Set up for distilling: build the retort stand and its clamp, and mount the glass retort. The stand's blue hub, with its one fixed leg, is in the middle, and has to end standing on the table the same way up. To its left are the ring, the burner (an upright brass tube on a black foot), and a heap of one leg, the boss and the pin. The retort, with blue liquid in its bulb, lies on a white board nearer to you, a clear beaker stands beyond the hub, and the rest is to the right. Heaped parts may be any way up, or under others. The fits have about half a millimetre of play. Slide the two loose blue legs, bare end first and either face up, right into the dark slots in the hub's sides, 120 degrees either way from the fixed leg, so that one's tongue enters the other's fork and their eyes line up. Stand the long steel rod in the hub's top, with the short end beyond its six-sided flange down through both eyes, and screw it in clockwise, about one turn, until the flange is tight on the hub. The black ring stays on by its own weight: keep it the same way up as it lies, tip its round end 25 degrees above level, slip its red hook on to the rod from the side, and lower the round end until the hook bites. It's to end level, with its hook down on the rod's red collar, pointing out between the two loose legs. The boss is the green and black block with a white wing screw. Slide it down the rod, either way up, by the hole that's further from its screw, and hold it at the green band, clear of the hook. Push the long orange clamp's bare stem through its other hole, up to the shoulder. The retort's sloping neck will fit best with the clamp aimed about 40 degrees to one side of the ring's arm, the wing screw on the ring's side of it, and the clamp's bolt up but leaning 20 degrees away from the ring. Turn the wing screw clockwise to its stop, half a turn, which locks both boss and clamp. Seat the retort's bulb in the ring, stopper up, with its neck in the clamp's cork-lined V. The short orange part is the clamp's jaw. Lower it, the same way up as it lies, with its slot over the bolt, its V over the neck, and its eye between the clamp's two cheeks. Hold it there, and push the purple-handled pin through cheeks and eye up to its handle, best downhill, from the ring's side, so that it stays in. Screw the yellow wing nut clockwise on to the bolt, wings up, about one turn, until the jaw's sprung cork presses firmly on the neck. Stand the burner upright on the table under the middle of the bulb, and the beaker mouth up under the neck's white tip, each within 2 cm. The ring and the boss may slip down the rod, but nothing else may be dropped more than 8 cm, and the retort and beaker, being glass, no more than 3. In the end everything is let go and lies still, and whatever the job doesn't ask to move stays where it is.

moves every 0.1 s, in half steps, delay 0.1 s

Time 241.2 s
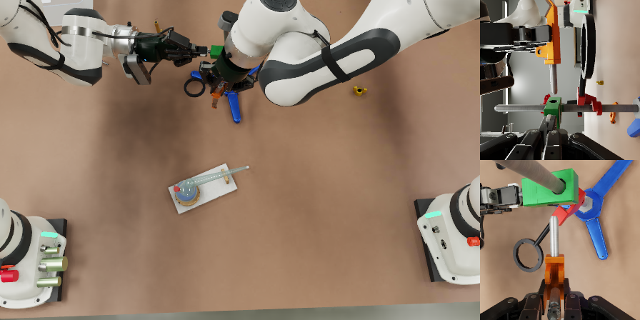C570 R482729380465594505593535488022e601611342 L474727409599497489503600501006e375631354

L499502502497508498495
L499502502498508496495
L500504500498506496495
hold
hold
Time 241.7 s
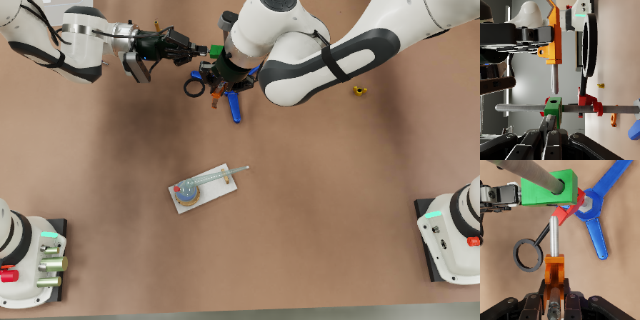C570 R482729380465594505593535488022e601611342 L474727409599496486504600499005e375633355

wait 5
R497498501499502497490
R496498502
R496496502
R497496505
R496496507
R497496508
R498496511
R497496512
R499496513
R498496515
R499498513
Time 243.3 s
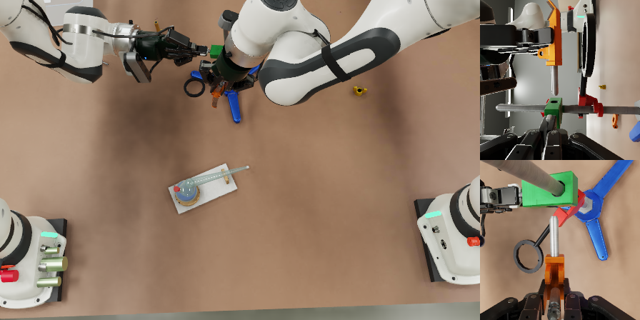C570 R482729381465594505593535487022e601611342 L474727409599495485505600499005e375634356

R499498513
R499498513
R498498515
R496498514
R496500514
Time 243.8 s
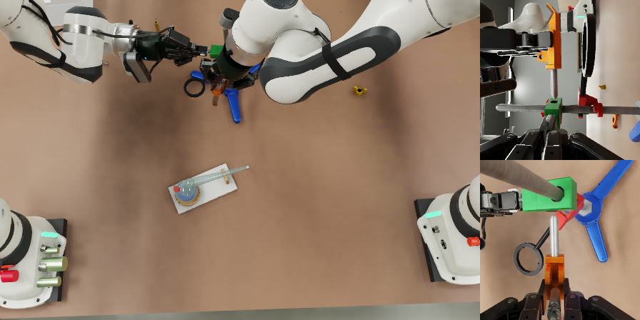C570 R482728382465594505593535487022e601611342 L474727409599495485505600499005e375634356

R498500515
R498502515
R498502518
R498502518499500494490
R498502518499500494490
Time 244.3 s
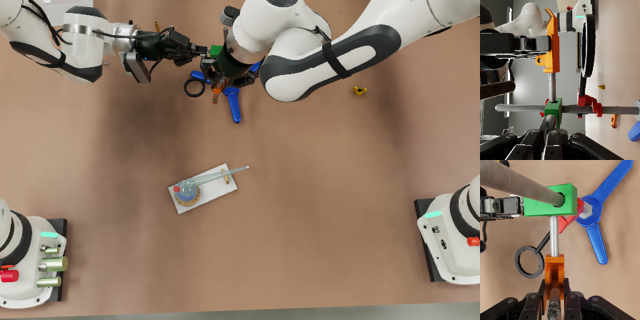C570 R482728383465593506592536487022e601611342 L474728409599496485504600499006e375634356

R496502521 L500494500
R495500523 L501490503
R495500523 L501490503
R495500523 L501490503
R495500523 L501490503
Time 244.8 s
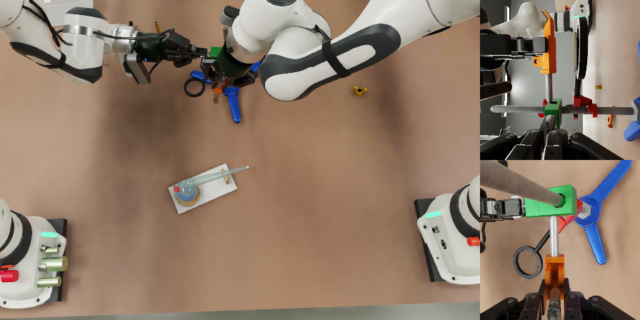C570 R483728383466594505593535487022e601611342 L474729409599497485503600499006e375634356

R495500523 L501490503
R495500523 L502490501
R496502521 L502490501
R496502517 L504490498
R498502515 L504490498
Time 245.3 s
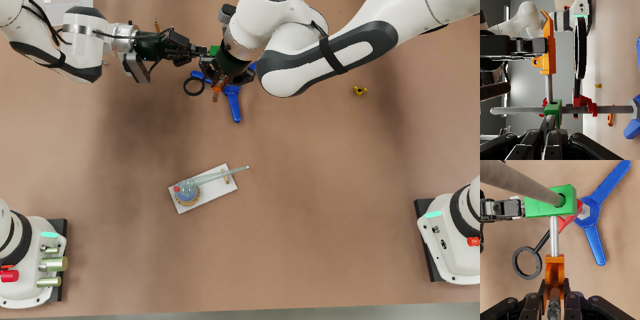C570 R482728384467594504593533486022e601611343 L473729410599497486503600499006e375634356

R499500516 L504490498
R499500516 L504490498
R499500516 L504492498
R499500516 L504492498
R499500516 L504494498
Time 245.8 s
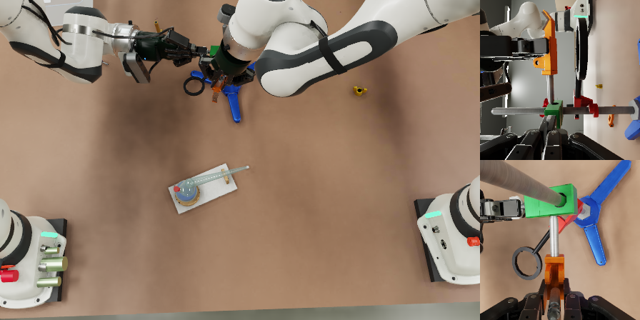C570 R482728384467594504593533486022e601612343 L473729409599497486503600499006e375634356

R499500516 L503494499
R499500516 L503494499
R499500516 L503494499
R499500516 L503496499
R502502515
R502502515
R502502515
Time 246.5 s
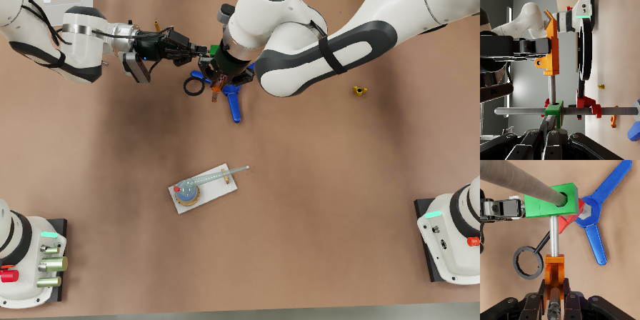C570 R482728384467594504593533487022e601612343 L474728409599496485504600499006e375634356

R502502515
R503504514501496503490
R505504510500494504490
R507504507498492506490 L502504501
R502504494498490511490 L498508506
R497504479496492510490 L495510508
R495506471496494507490 L496510507
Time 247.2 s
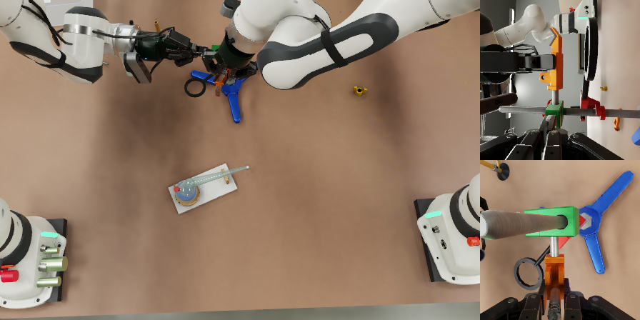C570 R484728388466594504593534490022e602612345 L474727408599494484506600499006e375634356

R495508466497496505490 L497510508
R495508466 L498510506
R494508468 L498508506
R495508471 L498508506
R497506472 L498508506
R496506473 L498508506
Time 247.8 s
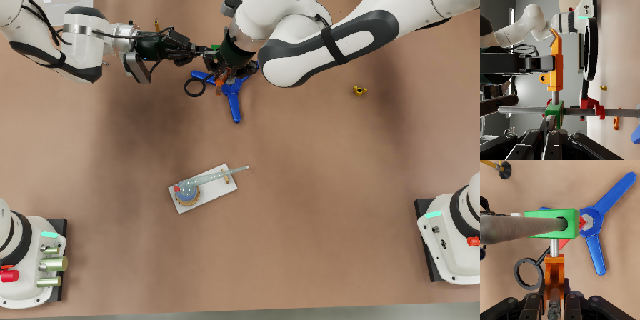C570 R484729389465593503593535491022e602612346 L474727409599495485505600499006e375634356

R496504476 L498506506
R496502476 L500506504
R495500478 L500506504
R495500478 L500504504
R495500478 L500504504
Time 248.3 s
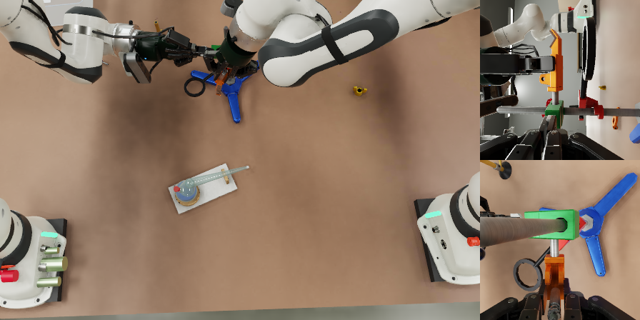C570 R484729389464593503593536492022e602613346 L474727409599495485505600499005e375634356

R495500478 L500504504
R495500478 L500504504
R497498479 L501504503
R497498482 L501502503
R499498487
R498498492
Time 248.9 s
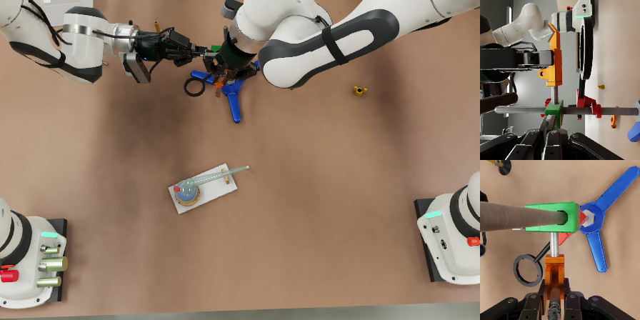C570 R483729387464593501593536491022e603613347 L474728409599496485504600499005e375634356

R500496496
R499496497
R501496498
R501496498
R501496498
R500496500
R500496500
R500496500
R499496502
R499496502
R500496507
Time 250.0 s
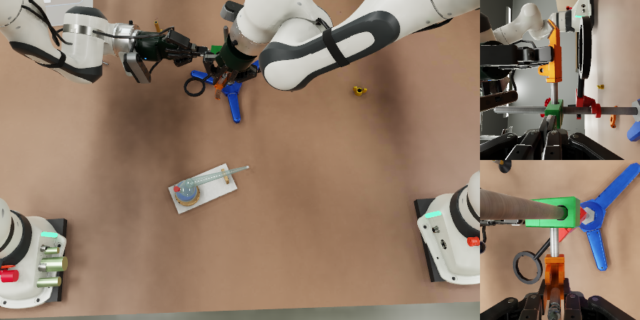C570 R483729386463593501593537492022e603613346 L474728409599496485504600499005e375634356

R501498513
R501498517
R502498523
R502500530
R502500534501502498490
R501500539
R502502542
R502502542
R502504542 L498502496
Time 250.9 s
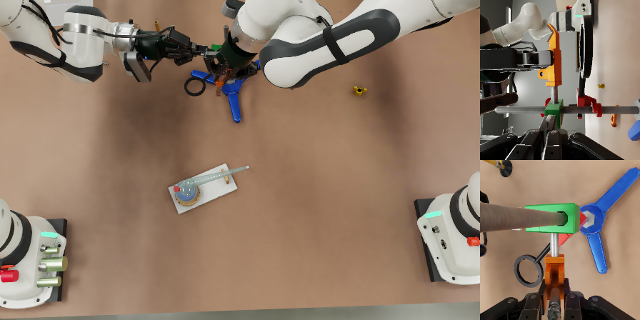C570 R484729388463593502592537491022e603613346 L474728410599496485504600500005e375634356

R502504542 L498502496
R501506543 L498502496
R500506538 L498502496
R498508532 L498504496
R498508529 L498504496
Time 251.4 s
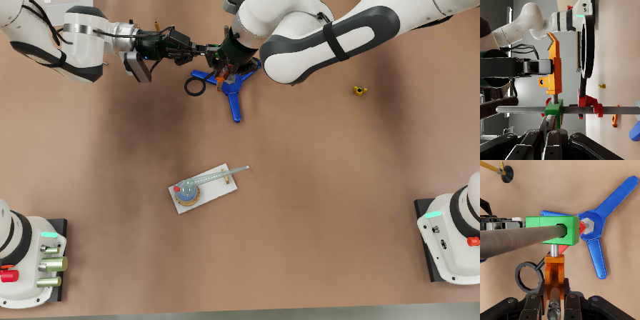C570 R484728391463593503592537491022e603613347 L474727410599495485505600499005e375634356

R499508528 L498504496
R499508528 L498504496
R499508528 L497504498
R498508525 L497502498
R496506517
R497506505
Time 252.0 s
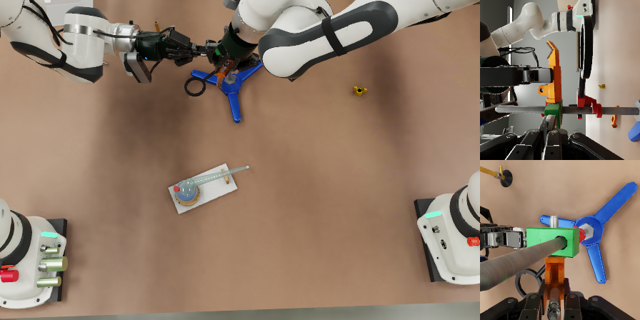C570 R484729394463593502593537491022e603614348 L474728410599495486505600499006e375634356

R498506499 L499498497
R499504497 L500498496
R499504497 L500498496
L500496496
L500496496
L500496496
L500496496
L500496496
L500496496
L500496496497496505495
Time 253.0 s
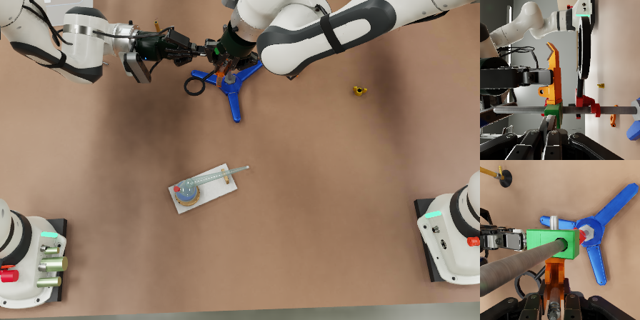C570 R484729395464593502593536491022e602615349 L474728410599496486504600499006e375634356

L502496497493492507495
L502496497539492501495
L503494499586490495495
L502492501625492489495
L502492501637492485495
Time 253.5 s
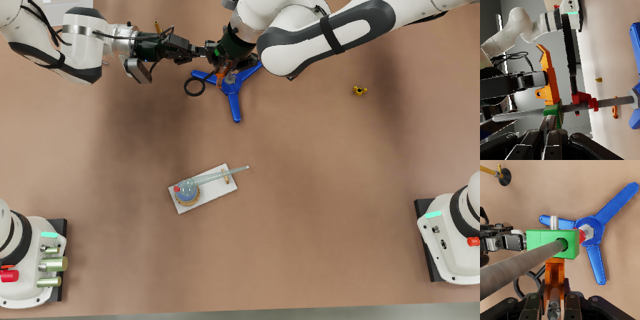C570 R484730395464593502593536491022e602615349 L474729409599498487505597522006e375632355

L502492501606494489495
L502490501612494488495
L503490502625494487495
L503490502637494485495
L503488502607494488495
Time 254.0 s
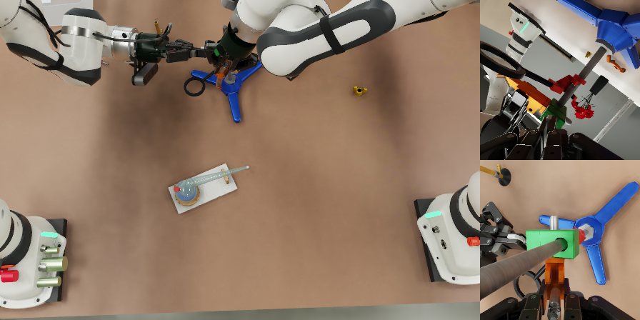C570 R484730395464593502593536491022e602615349 L474729409599499488511554583006e375631354

L503488502613494486495
L503488502622496487495
L503486502599496490495
L504486500609494489495
L504486500618494485495
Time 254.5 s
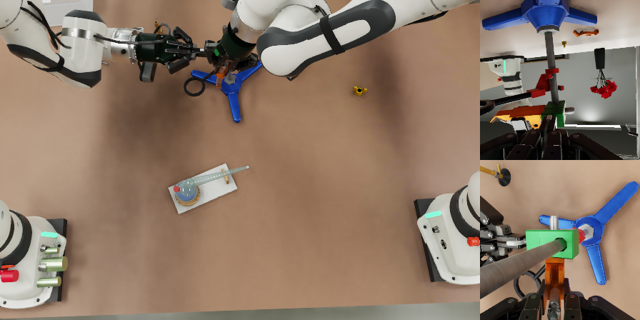C570 R484730395464593502593536491022e602615349 L473729408599500488512487598005e376630353

L504488500598494487495
L504488500610496487495
L506488499620496486495
L506488499597496488495
L506488499608496486495e501498498
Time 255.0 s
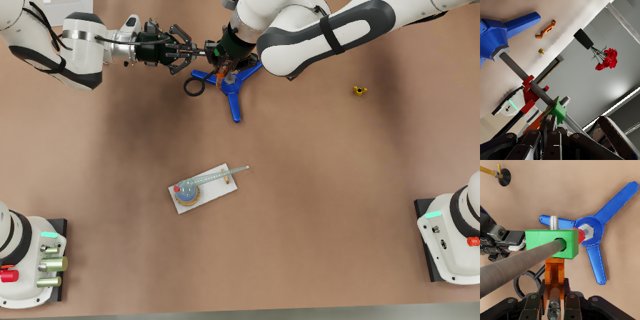C570 R484730395464593502593536491022e602615349 L473729408599500489508431572006e377630353

L506488499618496485495e500500500
L506488499597496486495
R501498503 L506490499607496485495
R501498503 L507490497577498487495
R501498503 L507490497550498489495
